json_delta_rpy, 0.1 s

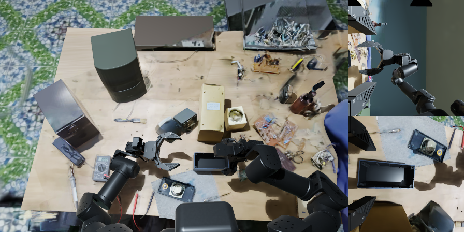R 352 -150 100, 1 31 -95, 100 -1 1, 106. L 372 23 215, -12 -96 27, -99 11 -6, 108. Camera 78 57 1282, 40 0 -92, -4 -100 -2

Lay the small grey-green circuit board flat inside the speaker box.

{"right": {"position": {"x": -5.7, "y": -11.0, "z": -1.7}, "rotation": {"roll": -1.6, "pitch": 0.1, "yaw": 1.3}, "grip": 0.80}}
